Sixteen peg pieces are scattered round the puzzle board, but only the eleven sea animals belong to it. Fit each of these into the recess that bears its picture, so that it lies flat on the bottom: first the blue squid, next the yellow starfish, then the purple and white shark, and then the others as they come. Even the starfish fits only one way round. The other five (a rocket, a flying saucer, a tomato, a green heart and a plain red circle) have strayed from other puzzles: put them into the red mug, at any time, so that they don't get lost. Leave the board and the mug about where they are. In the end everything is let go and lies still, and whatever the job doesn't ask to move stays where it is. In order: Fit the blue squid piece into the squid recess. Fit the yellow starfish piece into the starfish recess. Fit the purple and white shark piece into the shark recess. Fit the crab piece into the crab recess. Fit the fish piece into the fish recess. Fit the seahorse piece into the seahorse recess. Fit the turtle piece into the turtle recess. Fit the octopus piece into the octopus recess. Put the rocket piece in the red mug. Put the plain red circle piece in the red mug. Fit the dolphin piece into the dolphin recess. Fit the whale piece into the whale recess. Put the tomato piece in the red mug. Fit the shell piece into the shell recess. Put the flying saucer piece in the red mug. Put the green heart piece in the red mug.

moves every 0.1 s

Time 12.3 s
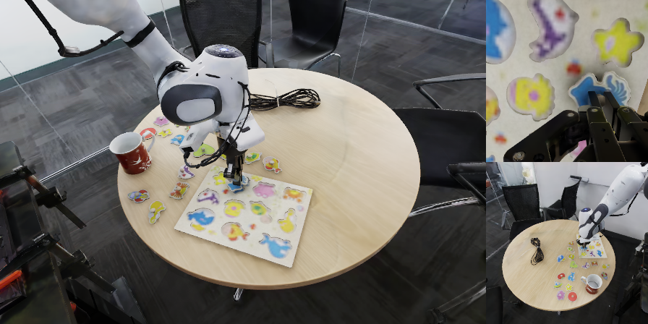C547 R483644362495600494522507597012e415491338

R504512500
R505512501
R505511501
R506510502
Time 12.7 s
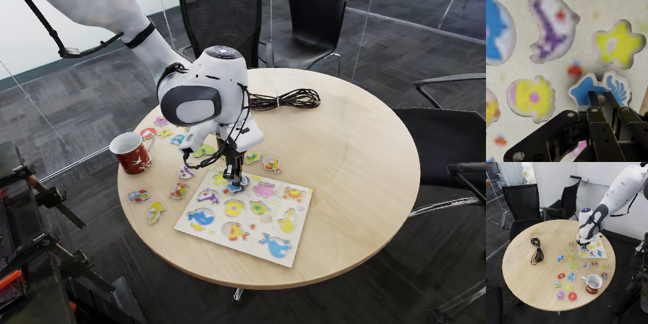C547 R483645362495600494522507597012e416491338

R507509503
R507509503
R507509503
R507509503
R507509503
R507509502501500497490
R506508502502500497490
R503506500502500497490
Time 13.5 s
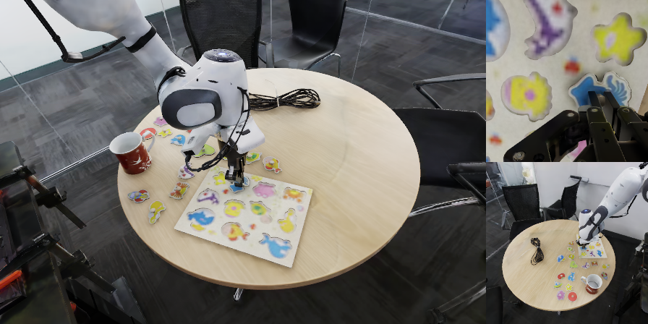C547 R485646363498600495521505598012e416493338

R500504499503500498490
R498503498
R497500498
R496500497
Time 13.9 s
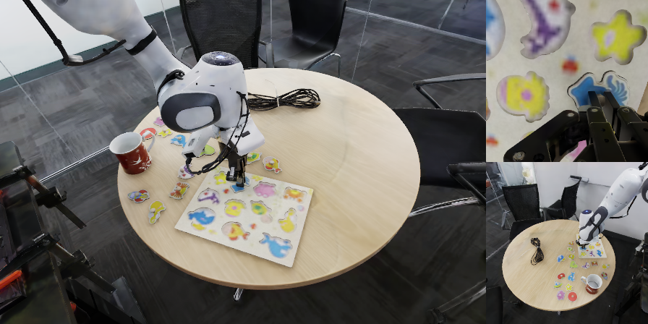C547 R485647363500600496522504598012e416493338

R496500497
R496500497
R495500497
R495500497
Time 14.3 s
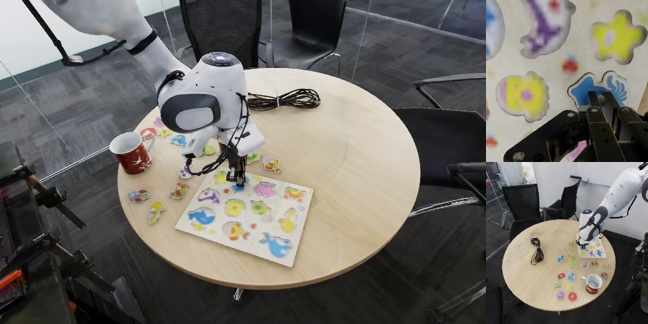C547 R486647363500600497521503598012e416493338

R495500497
R495500497
R495499497
R495499497
R495499497
R495499497
R495499497
R495499497
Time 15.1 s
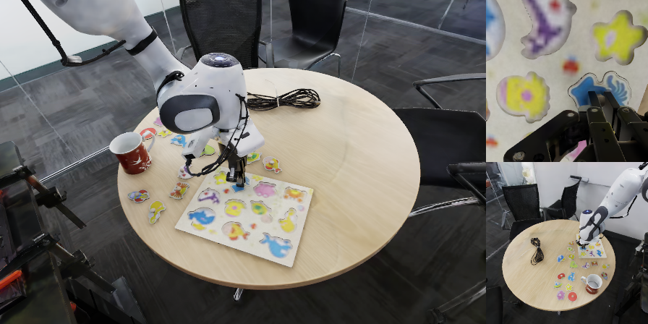C547 R485647363500600498521502598012e417493337

R496499497
R497499498
R498500499
hold
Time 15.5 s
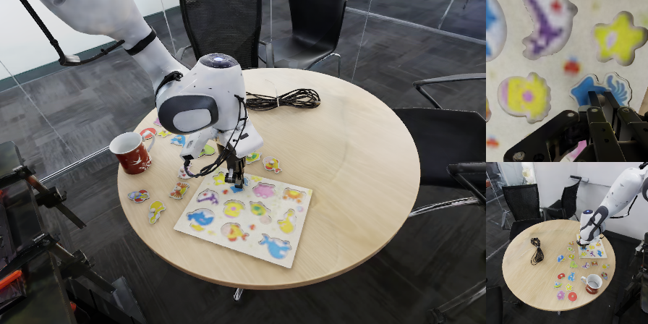C547 R484647362499600497521503598012e417493337

hold
hold
hold
R499499500500500500518
R498499500500500500518
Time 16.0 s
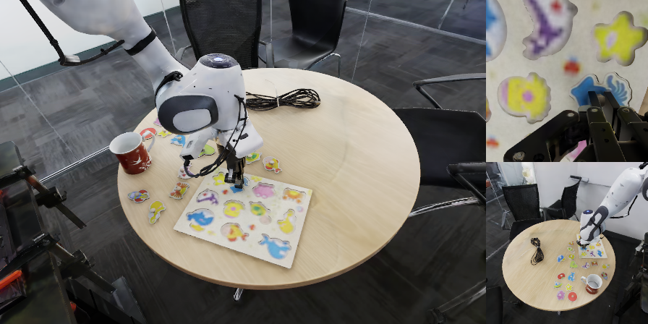C547 R484647362499600497521503598012e417493337

R498495500500500500518
R500491502500500500509
R501483504
R502474504
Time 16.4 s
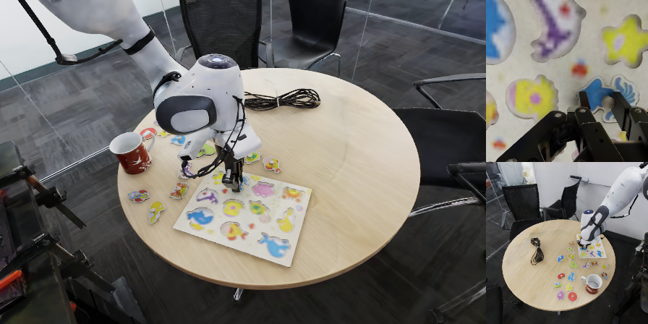C547 R483647361498600497522503598030e417492337

R504467504
R504462503
R501468504499499499500
R499475503499497499500
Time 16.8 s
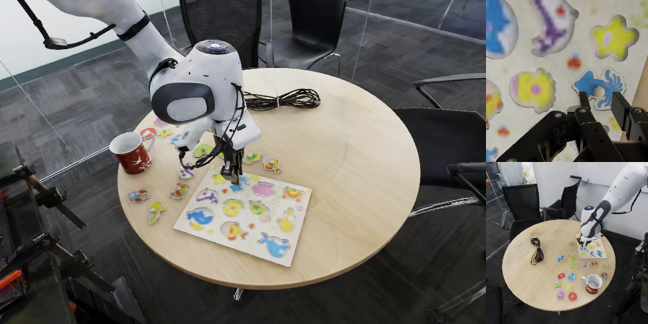C547 R483640363499600499522502598030e415486336

R488483514499487499500
R477488525498478499500
R461491543499464499500
R450491557500454498500
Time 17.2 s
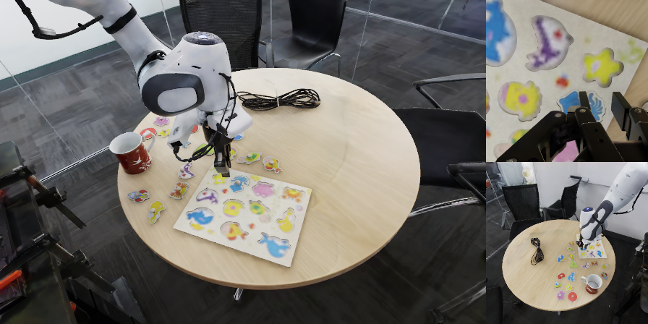C547 R476638368497600498504502600030e413483338

R443491565501448497500
R441490567501445496500
R442490566501443496500
R444491566501443496500
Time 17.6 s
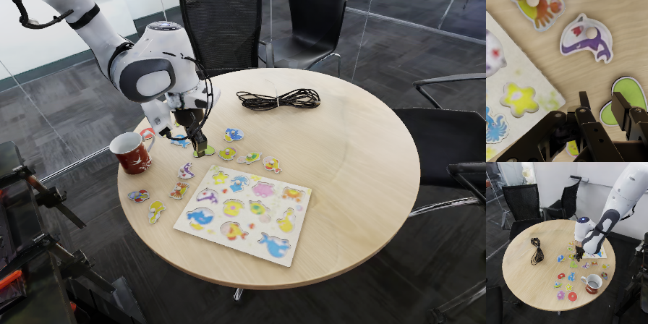C547 R455638388497600498451500587030e406481343

R445494566501443497500
R446498566502443497500
R448503567502443497500
R450508570502443497500
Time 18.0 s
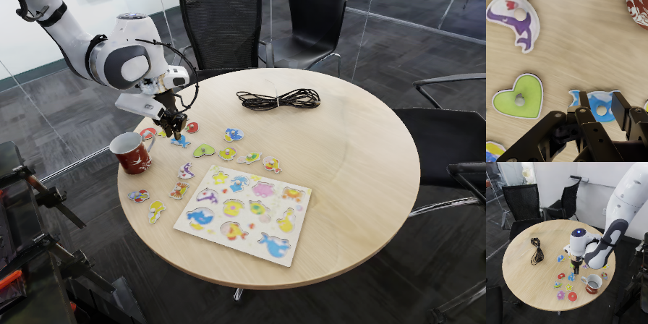C547 R433637406497600499411498545030e399480348

R458512566502449497500
R465517560501455497500
R482516544500468497500
R496514530500480497500
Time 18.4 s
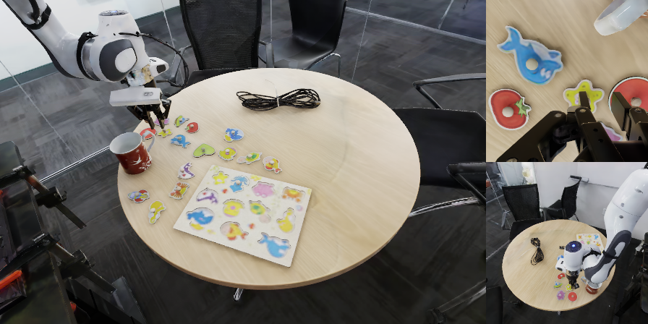C547 R416639423497600500400497496030e395485353

R507511519500489497500
R512508513499494497500
R513506510499497497500
R512504510499498497500
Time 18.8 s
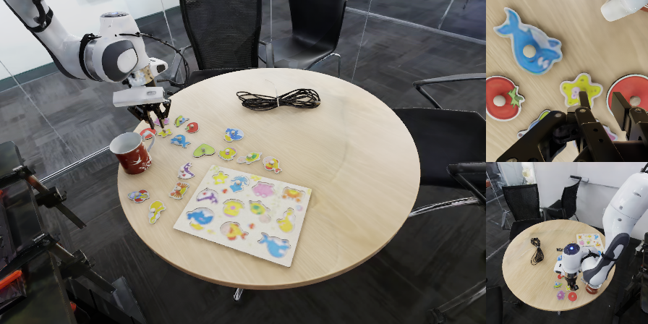C547 R415641425497600500401497490030e394487354

R512504509500499497500
R511504509500499497500
R510504508
R508504506
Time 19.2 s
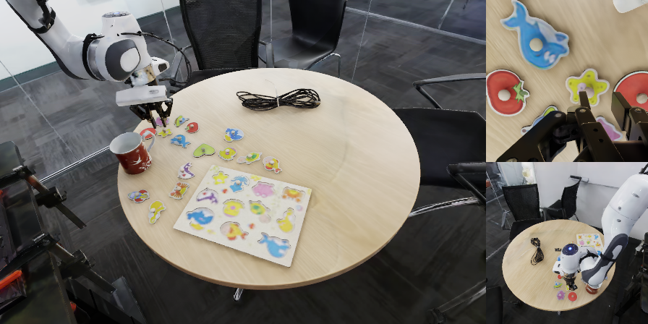C547 R417641426499600500401499488030e395489354

R506502503
R503501502
hold
R499498500
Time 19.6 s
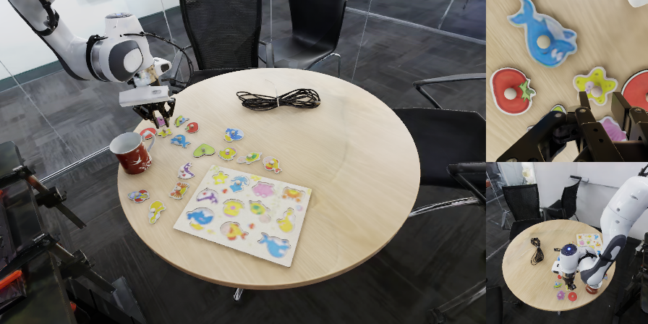C547 R419642427500600500401500489030e395490355

R498498499
R498498499
R499498498
R500498498
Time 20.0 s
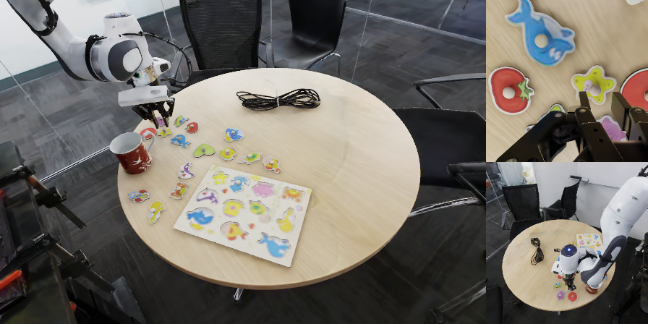C547 R418642427500600500401500489030e394490355

R500498498
R500498498
R499498498
R499498499
R499502499
R499506499
R500510499
R500515499
R500516499
R500516501
R501514504
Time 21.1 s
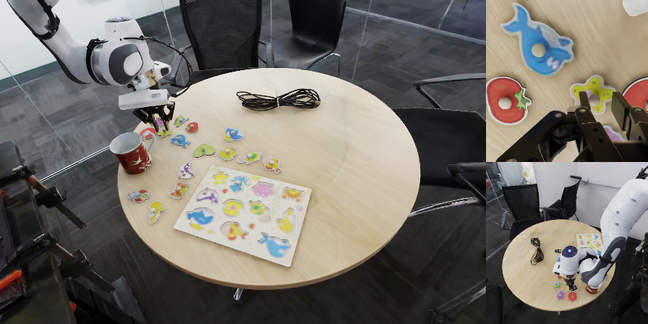C547 R418644425500600498401499489030e394491355

R502511506
R503509507
R503508507
R502508507
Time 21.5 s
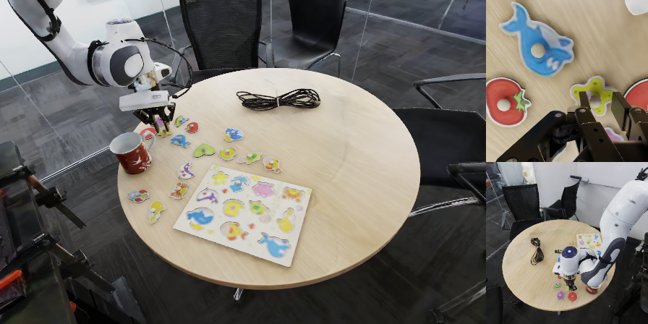C547 R418646426500600499401499489030e394493355

R502507506
R501506504
R501504503
R500501502501500499470
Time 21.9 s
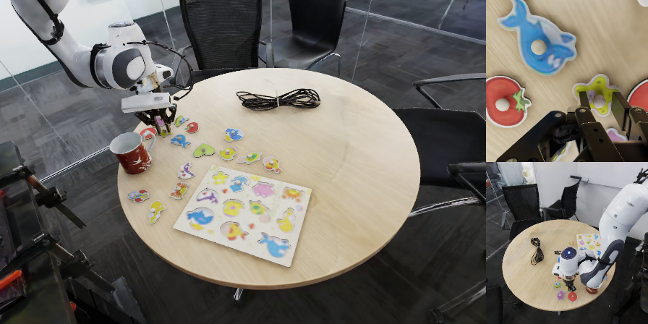C547 R418647427500600499401500489028e395495356

R500500501501500500470
R499500499500500500473
R499500498500500500484
R500496498500500500488
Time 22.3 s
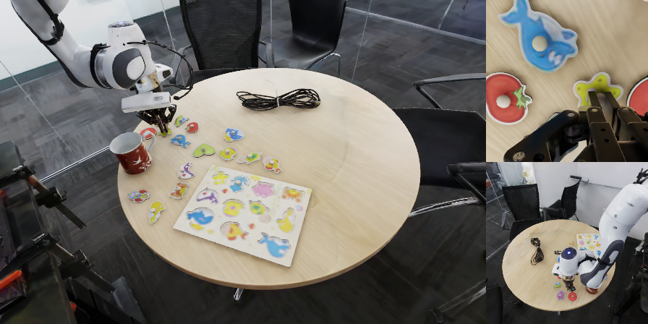C547 R418647427500600500401500489012e394495356

R500492498500500500488
R500473498500501500488
R500455497
R507437487499509500490
R513426474498518501490
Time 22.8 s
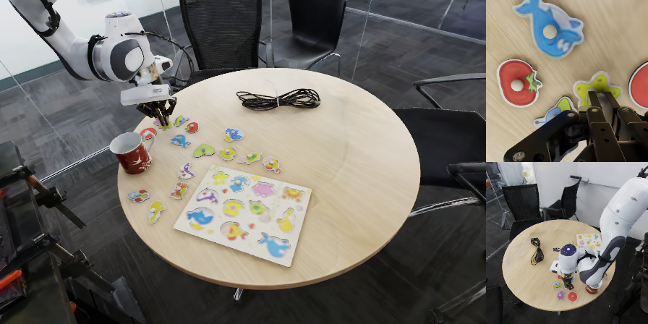C547 R421640430502600502400502493012e394489354

R528435449496534502490
R539449429496548503490
R547468416495558503490
R550482411496563503490
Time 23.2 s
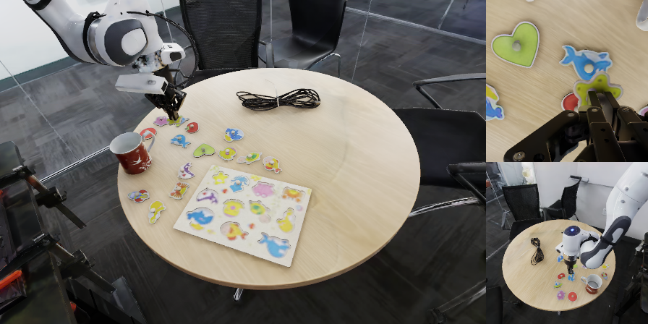C547 R437628415503600499408503538012e396477349

R549496413497566504490
R548505418498567503490
R549514422499567503490
R550521426500567503490
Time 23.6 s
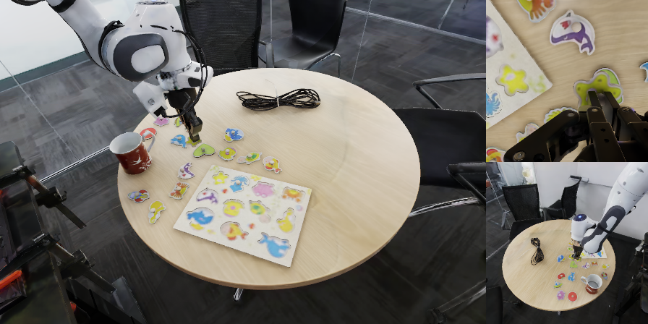C547 R456630390500600495452504588012e402476344

R548528432500564503490
R546533438501561503490
R535532457501546503490
R525530474501534503490
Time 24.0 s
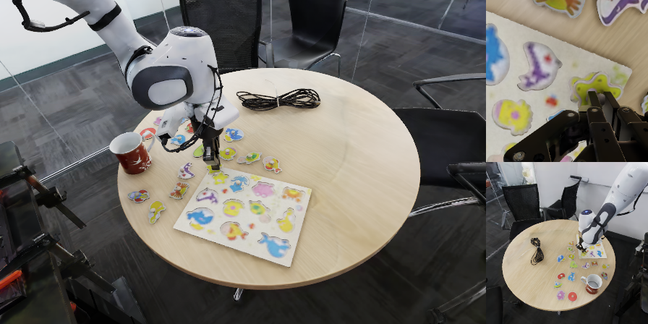C547 R470638370496600495506505600012e410482340

R511522491502520502490
R502514502502511502490
R497507506502506502490
R497502507502504502490
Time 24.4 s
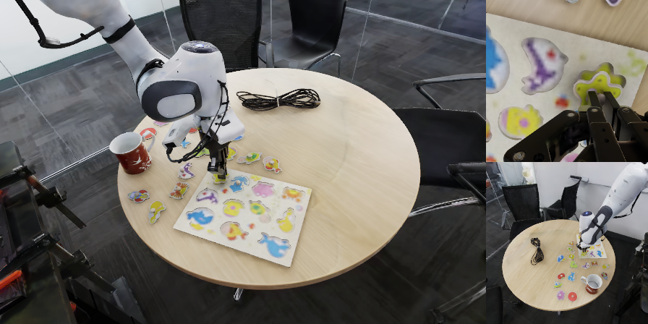C547 R473643368496600495516505599012e413486340

R496500506502503502490
R495499505502503503490
R494500504502503503490
R494500503501502503490
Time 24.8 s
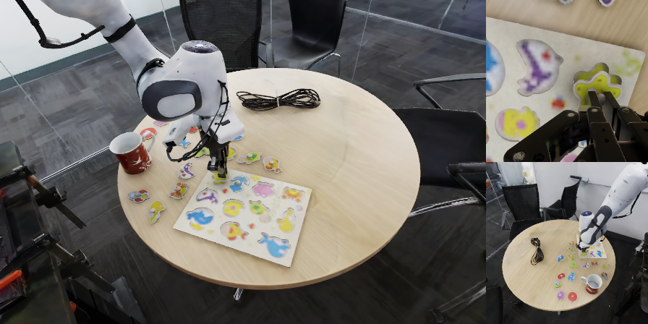C547 R473643369496600497518504598012e412487340

R496500502
R497500500
hold
hold
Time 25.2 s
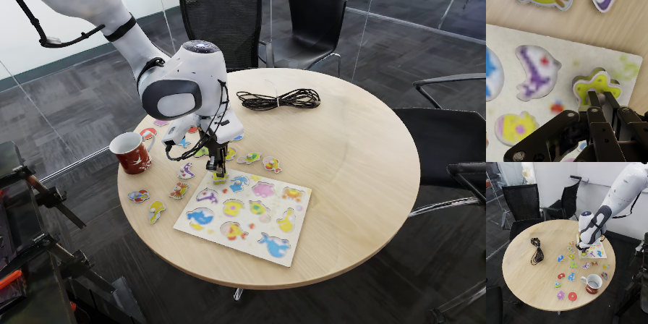C547 R472643370494600497519504598012e412487340

hold
hold
hold
hold
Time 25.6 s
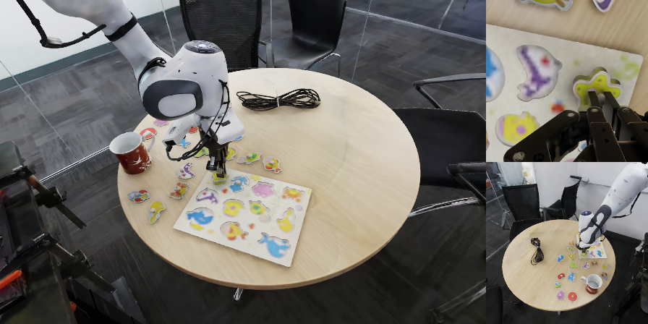C547 R472643370493600497519504598012e413487339

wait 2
R498502499
R497505499500498499490
R497507499
R498509499
R500509498
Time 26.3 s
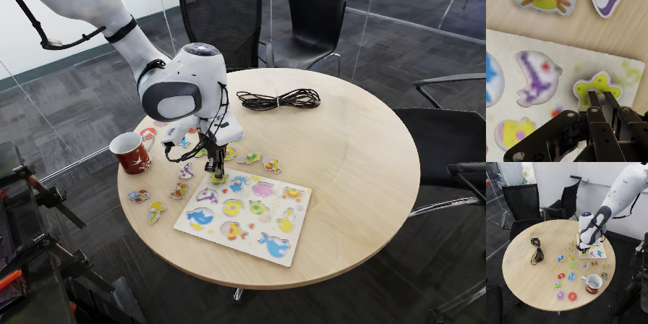C547 R470645370493600497519505598012e413487340

R502509499
R504508500
R504508501
R505506501
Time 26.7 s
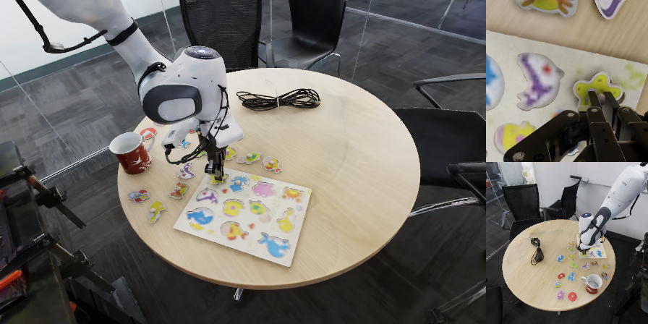C547 R470646369492600496519505598012e413488340

R505506501
R505505501
R506505501
R505505501
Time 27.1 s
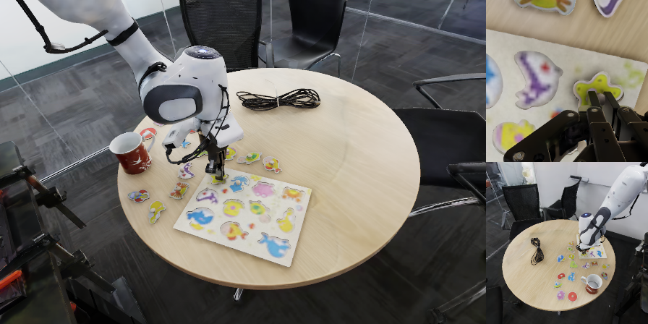C547 R471646370493600497519505598012e413489340

R505505500
R504505500
R503505500
R503505500501499497490
R502505499502499496490
R501505499502499495490
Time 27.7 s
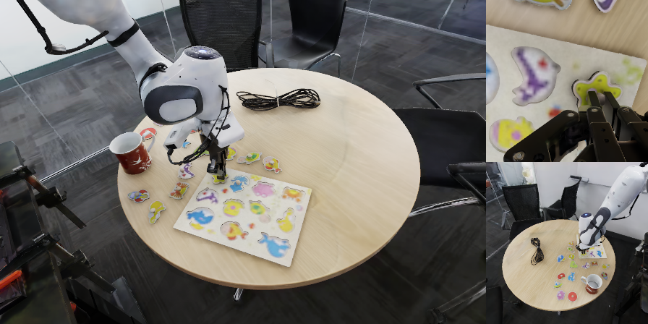C547 R472646370494600497518504598012e413489340

R498504498502499495490
R496502497501500497490
R495501496
R495500496
